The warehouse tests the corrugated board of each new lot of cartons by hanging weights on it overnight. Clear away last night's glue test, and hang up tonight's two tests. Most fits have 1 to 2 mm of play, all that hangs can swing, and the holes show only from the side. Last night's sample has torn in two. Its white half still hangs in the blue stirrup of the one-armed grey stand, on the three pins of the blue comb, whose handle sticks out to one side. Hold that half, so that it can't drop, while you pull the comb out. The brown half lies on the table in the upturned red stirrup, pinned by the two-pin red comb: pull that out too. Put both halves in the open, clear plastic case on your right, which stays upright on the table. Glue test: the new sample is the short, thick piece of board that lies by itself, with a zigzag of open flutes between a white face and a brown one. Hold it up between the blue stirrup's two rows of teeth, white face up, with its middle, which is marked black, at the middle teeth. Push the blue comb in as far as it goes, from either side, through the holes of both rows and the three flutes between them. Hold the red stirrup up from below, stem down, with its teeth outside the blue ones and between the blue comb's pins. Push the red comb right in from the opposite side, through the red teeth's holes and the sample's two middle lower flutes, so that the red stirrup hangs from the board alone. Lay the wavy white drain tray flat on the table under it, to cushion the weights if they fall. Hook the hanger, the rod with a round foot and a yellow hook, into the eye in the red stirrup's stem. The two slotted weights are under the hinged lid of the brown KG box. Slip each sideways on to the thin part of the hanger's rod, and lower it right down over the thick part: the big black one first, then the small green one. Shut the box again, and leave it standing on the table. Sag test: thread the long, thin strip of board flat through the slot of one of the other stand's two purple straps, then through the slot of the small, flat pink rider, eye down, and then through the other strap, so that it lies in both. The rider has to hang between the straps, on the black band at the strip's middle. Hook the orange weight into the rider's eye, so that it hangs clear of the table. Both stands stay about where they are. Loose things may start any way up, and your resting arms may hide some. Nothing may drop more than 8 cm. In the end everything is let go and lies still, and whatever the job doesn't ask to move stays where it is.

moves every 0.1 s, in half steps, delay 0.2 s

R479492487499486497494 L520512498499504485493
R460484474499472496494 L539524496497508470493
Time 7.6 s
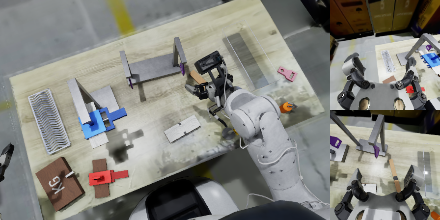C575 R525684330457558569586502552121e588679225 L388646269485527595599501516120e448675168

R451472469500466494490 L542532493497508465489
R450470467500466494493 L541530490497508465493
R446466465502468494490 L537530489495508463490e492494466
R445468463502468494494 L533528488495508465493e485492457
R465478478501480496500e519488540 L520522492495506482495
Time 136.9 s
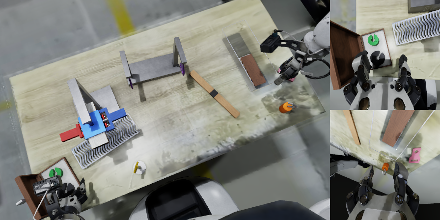C575 R597701334482597485565523572057e621604274 L417711243468573561592507539081e397628147

R542516512509496499500 L504502487503490497500
R542518514511496499505e512520489 L501502484501490496500e530526461
R551524523515492501505 L501502477504484495500
R558528523515494501500 L501506471504482495500
R542520514509498499500 L503506478499488496500
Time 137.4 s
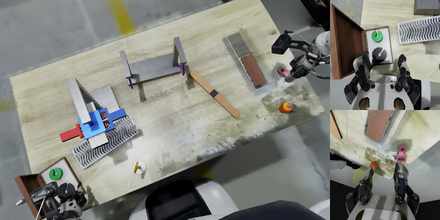C575 R610706340485599496560513579061e623607272 L416711239463571559587504550078e402632141

R532516511508498501500 L501504484499490496493
R531514514510496501500 L498500487503492499493
R532514511509496499500 L501502485503492499500
R525512508506498500500 L501500490501494498500
R518510508506498500500 L501500492501494496500
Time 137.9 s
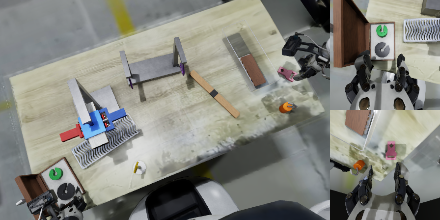C575 R619710343486599504556505583061e623610272 L416712235459571557582502557071e410637133

R518508508 L500498494
R513506506504498501500 L502500494501496498500e530514480
R513506506 L501500496e535520478
R513506506504498499500 L502500494501494498500
R513506506 L500500494
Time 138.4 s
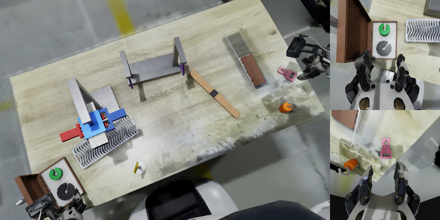C575 R623712345485599507554502584061e623611272 L415712233458572555580501560071e414639129

R507504504
R504500501 Le523510487
Le523510489
hold
hold
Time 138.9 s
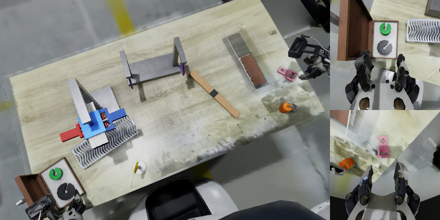C575 R625713346486599508554501584061e622612273 L415713232457572555579500562071e418641127

hold
R495522503 L492514512
R492540504 L484526524503498499500
R494542500 L482526522e532536506
R498536499 L486522518e535534501
R497530501 L485520514
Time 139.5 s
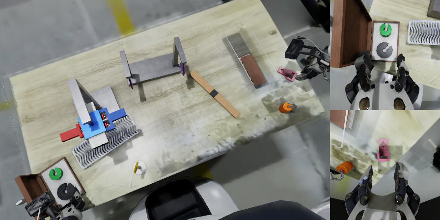C575 R624718346485598509554501584061e620613275 L413716236457571555579499562071e421644128

R497526501 L485516514
R500520500 L490512511
R500516500 L495512509e532522500
R497516501 L496512507e539524498
R497516503 L492512506
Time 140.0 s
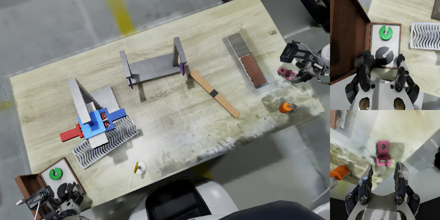C575 R623724346485599508554501584061e616617278 L411720239457571556579499562071e426650129

R497516503 L490512505
R497512501 L494508506
R497506501502500501460 L497504503500500500460e519510500
R499500502502500501460 L499500502500500500460e518508497
R498500499500500500460 L498502499500500500460
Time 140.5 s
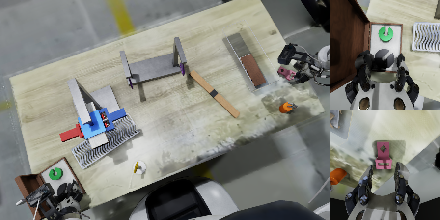C575 R623727347486599509554500584050e615619279 L409722240457571555579499562059e430653130

R499500502500500500461 L499502497500500500460
R499500502500500500461 L499502497500500500460
R497500501500500500461 L499502497500500500460
hold
hold
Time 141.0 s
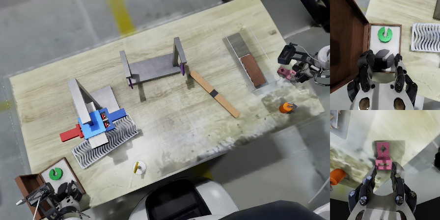C575 R623727347486599509554500584040e615618279 L409722240457571556579499562058e432654129

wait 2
R497470501 L500490500
R495440503499502502490 L502478501
R496440507 L503472503
R480444510503506505490 L500470506e515502494
R468440508500508506490 L501470504501502503490e520504492
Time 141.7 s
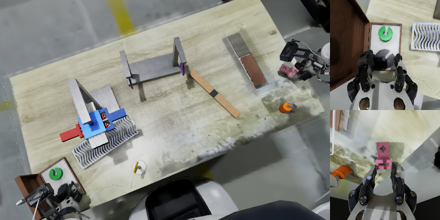C575 R622719347486599509555501584040e618614276 L410720240458572555578499562058e432653129

R458434513499510508490 L503468505
R473458510501506504490 L502478507
R465468499501504504490 L508480509501506503490
R452466486497504503490 L513478511501510503490e510500495
R434458489498504508490 L521472513504512501490e515502492
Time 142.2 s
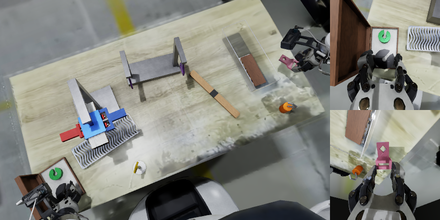C575 R615708348484598508560503580040e622609273 L411715240458572555579500561058e433653127

R457472496500502506490 L512482508503506499490
R459484489499502504490 L512482508502506501490
R448486479497502503490 L517478512502510501490
R428482474496500507490e513510485 L525474514504514501490
R456488486e509510490 L516484509502508501490e505500497
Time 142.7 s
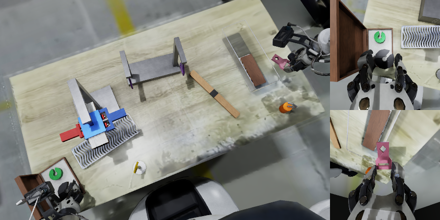C575 R602701344480598506562508578040e626608269 L415711242463572559584499554058e434653126

R458496482498500506490 L518490508502508501490e507502498
R448498472496500505490 L522490509502510501490
R431494467494498504490 L526488511501512503490
R458496482 L518490508501508503490
R458498482499500504490 L520494511502508501490
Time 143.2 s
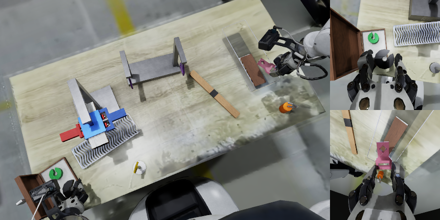C575 R588699338476597503562513577040e627609268 L420709243467572562588499547058e434652126

R445500476496502505490 L523494512502512501490
R429500466496498507490 L528494511504514501490
R458500480 L516492509504508501490
R456502479496498505490 L519496506502508501490
R445504476496500507490 L525496508502512501490
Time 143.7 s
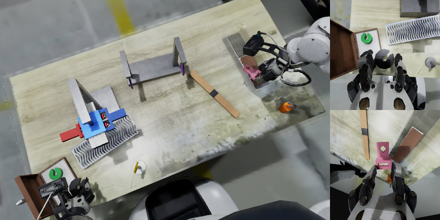C575 R575699333473596501561517577040e626608268 L425710244472571565591499541058e432651126

R431506467496498507490 L530496512502514501490
R457504477 L518494510501508503490
R456504479498500506490e497512503 L516494509501508503490
R445506476497502509490e496514505 L522496509502510501490
R432510465494500511490 L528498511502512501490
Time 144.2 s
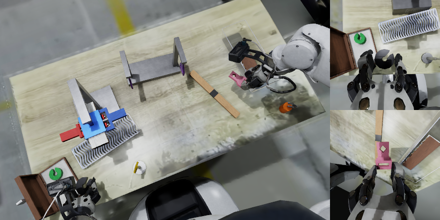C575 R563699328469595498561521576040e625608270 L430710246477571566594499533058e431651127

R459508476496500505490 L518496510502508501490
R457506477498500508490 L516496508502508501490
R445508474498502512490 L523496507502512501490
R433510465497502516490 L527496509501514503490
R459506478497502509490 L514494509501508503490
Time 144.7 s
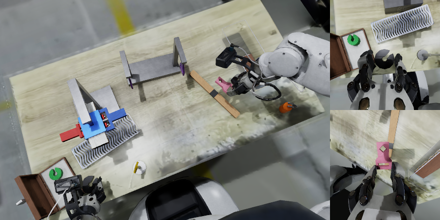C575 R549701321461592496560529575040e624610271 L436711247483571568597499525058e430651127

R459506476499502510490 L516496508502508501490
R444508471499504515490 L523496507502510501490
R435510460498504518490 L527496507502512501490
R462508475499502510490e500516500 L515494505502508501490
R463508473499502510490e500518500 L515494505501508503490
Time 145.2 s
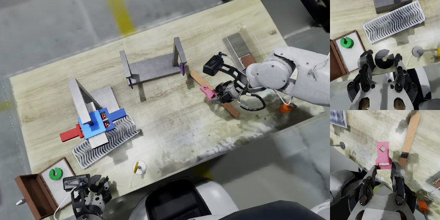C575 R535703314449586497558537572040e622611273 L441711248489571569599499517058e429651128

R447510468499506515490 L523494507501512503490
R438512457498506518490 L531494508502514501490
R461508470499502510490 L518494508502508501490e504504501
R463510473497502509490 L518494508502508501490e506506502
R446510472498506514490 L525496508502510501490
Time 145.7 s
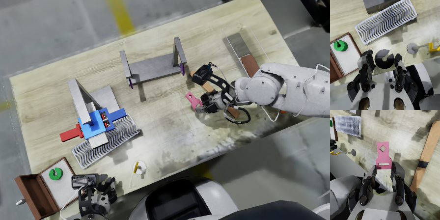C575 R524704307440580498556544570040e621614274 L446711248494571570600500509058e428651129

R437514460498506514490 L529498507502512501490
R461510472499502508490 L519498506502508501490
R459510476499502510490 L518498508502508501490
R444512479499506515490 L525498508502510501490
R433516472497506516490 L531498508502512501490
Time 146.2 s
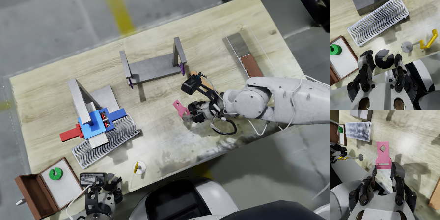C575 R512706301432573501554550567040e617617277 L451712249499571570600500502058e428653130

R460512481497502509490e483528507 L521496507502508501490
R459512491497504509490e481532506 L520494511503508499490
R442514498498510514490 L527494515503510499490
R434516491497508516490 L529494514502512501490
R458512493499504510490 L520494511502508501490
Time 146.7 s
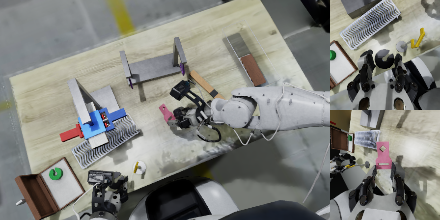C575 R497708297423564504551558564040e611623281 L457712251505571570600499493058e428654132

R466510500499504508490 L516494509502506501490
R466508508499506510490 L518496510502506501490
R467508506499506510490 L518496510502506501490
R475508506499506508490 L514494509500506500490
R478508503498504506490 L510494508
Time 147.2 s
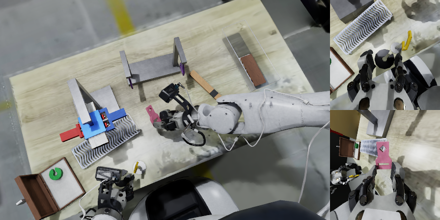C575 R487710297418556506548563561040e604629284 L461712252509571570599500487058e428656134

R482506505 L508494507
R486504504501502504490 L509494505503504499490
R485502506500504506490e495518496 L508494507
R488506504 L506494506
R486506504499502504490 L508496507502502501490
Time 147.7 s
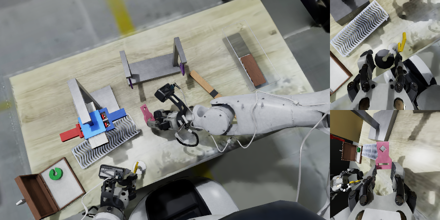C575 R482711298415553508547566559040e600632284 L463712253511571569599499485058e428657135

R493504502 L506496506
L503494505
L501494503
L501494503
L501494503
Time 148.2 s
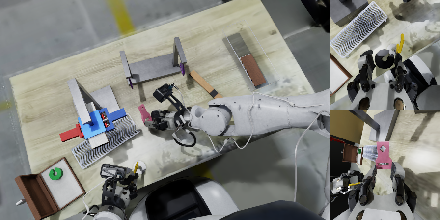C575 R481712298415551508546567558040e599634284 L464712253512571570599499484058e428658136

L501494503
L501494503
L501496503
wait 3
L510498509497500501490
L518496516493500502490
L519496519
L515496518498500499490
L515502511
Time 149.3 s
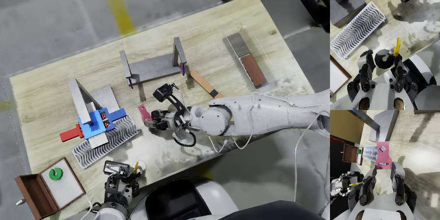C575 R481712298415551508546567558040e599634284 L467711256511573568599500484058e430660139

L517500514
L517502512
L517500514
L515500511
L511500510
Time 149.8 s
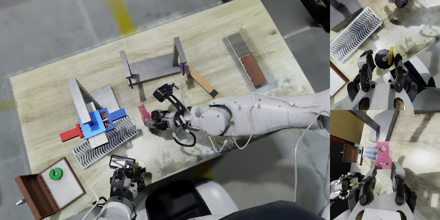C575 R481712298415551508546567558040e599634284 L470711258511573567599500483058e432663143

L512502508
L512502508
L512502508
L506502506
hold
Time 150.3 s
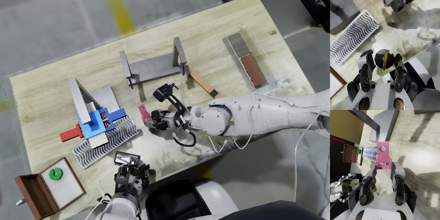C575 R481712298415551508546567558040e599634284 L474711261511573567599500483058e434666145

hold
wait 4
L501506498
L501510496
L501514496
L501518496
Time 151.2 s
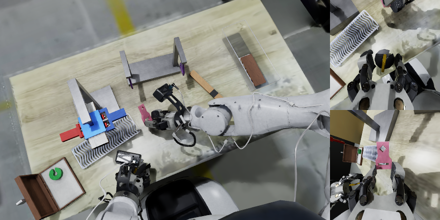C575 R481712298415551508546567558040e599634284 L474712261511573567599500484058e435666146

L501522498
L501524498
L501526498
L503524497
L503520497
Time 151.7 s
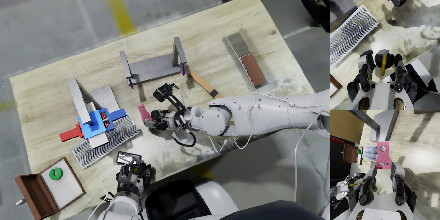C575 R481712298415551508546567558040e599634284 L473717261511573567599500484058e436666146

L503512499
L503510499
L503512499
L503516499
L503516499
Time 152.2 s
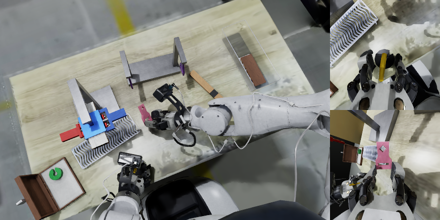C575 R481712298415551508546567558040e599634284 L473721261511573567599500484058e436666146

L503510497
L503504499
hold
hold
hold
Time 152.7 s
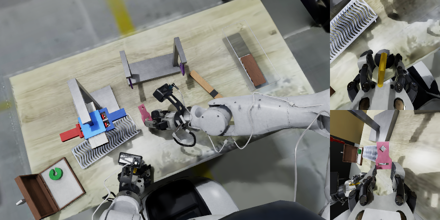C575 R481712298415551508546567558040e599634284 L474723261511573567599500484058e436667146

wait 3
L501500498500500500518
L501500498500500500518
L501500498500500500515
hold
L495482471
L489464444
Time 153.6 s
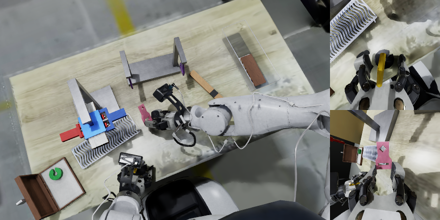C575 R481712298415551508546567558040e599634284 L474723261511573567599500484074e436665144

L473462436497492501500
L460468443497482501500
L464474457499484502500
L452482472500480500500
L434486484500474500500
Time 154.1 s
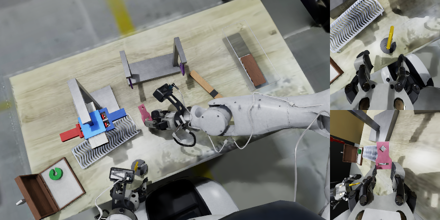C575 R481712298415551508546567558040e599634284 L468714248506573568600500492074e433658134

L436490490499478502500
L435496498499478502494
L429500504499474502494e515502492
L430500509501476503500e518506495
L429502506499474502500
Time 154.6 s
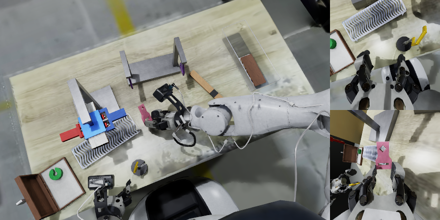C575 R481712298415551508546567558040e599634284 L452711247491573568599500513070e433655130

L423500504499472502500
L431498505500476500500
L431492498500476500494
L427486493501474503494
L429486491501476503500
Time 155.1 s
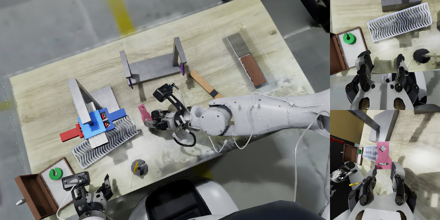C575 R481712298415551508546567558040e599634284 L435711248476573564594500535067e436656130

L431494492500476500500
L428498495502474501500
L432500496501476503500
L456500498499486502500
L466506501500488500495e520516511
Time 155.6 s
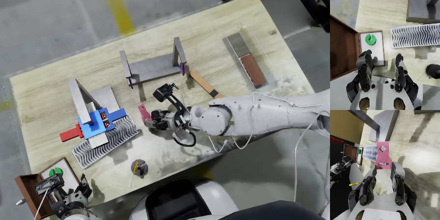C575 R481712298415551508546567558040e599634284 L418709246462572558584501554064e438658130

L465510503502486501495e525518513
L466512501502486501500
L472508503500490500500
L476506503500492500500
L480506502500494500500
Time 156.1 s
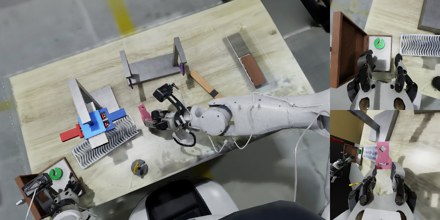C575 R481712298415551508546567558040e599634284 L411711247456571555579501562059e441661133

L483506501500494500500
L483504501500494500500e518512508
L483504501500494500500e520512509
L484506499500494500500
L489504501
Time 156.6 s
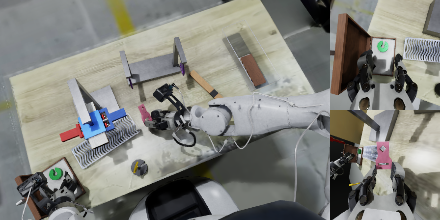C575 R481712298415551508546567558040e599634284 L407712247454571553576500565059e443663135

L494502500
hold
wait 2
L486516512
L476528522
L480526521
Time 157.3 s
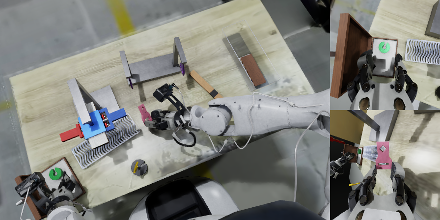C575 R481712298415551508546567558040e599634284 L405713248453571552575501566059e444664136

L484520516
L487518515
L489518513502502501500
L492514512
L494512506
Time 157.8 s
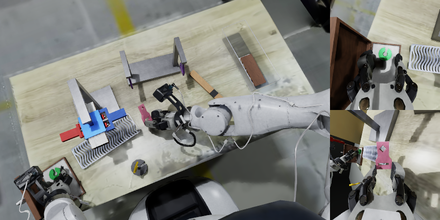C575 R481712298415551508546567558040e599634284 L400719252453570553575501566059e443666141

L493510508
L493512508
L493512508
L496508507
L499504504501500498460
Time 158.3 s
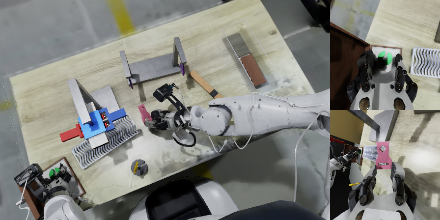C575 R481712298415551508546567558040e599634284 L398722254453570553575501566059e443667143

L501502503501500498460
L502500501500500500460
L500500500500500500460
L500500500500500500460
L500500500498500499460
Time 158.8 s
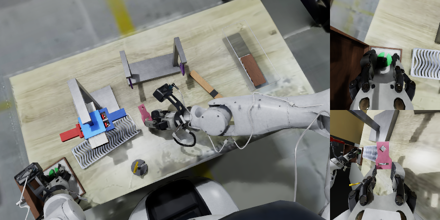C575 R481712298415551508546567558040e599634284 L398722255453570553575500566044e443668144

hold
hold
hold
hold
L504472499
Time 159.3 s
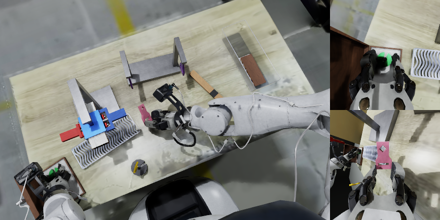C575 R481712298415551508546567558040e599634284 L398722255453571553575500566044e442667143

L506442500500502500490
L530436506504514501490
L551450504503522503490
L559466498500522500490
L564476498500524500490
L569484495500526500490
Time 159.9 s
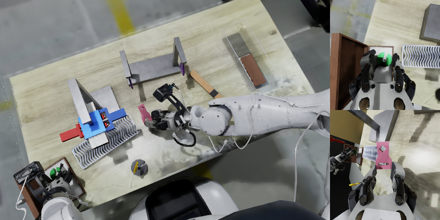C575 R481712298415551508546567558040e599634284 L407711255460571558582500557044e439664139

L566490492500524500490
L566494492500524500490
L570500491499524502490
L570504491500524500490e509488480
L571502494500524500490e506488481
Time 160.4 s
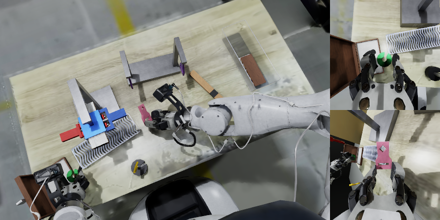C575 R481712298415551508546567558040e599634284 L424708253472571565592501538044e438660133

L574500493500524500490
L570498493500524500490
L566504490501524498490
L571508488501526498490
L566510486501524498490
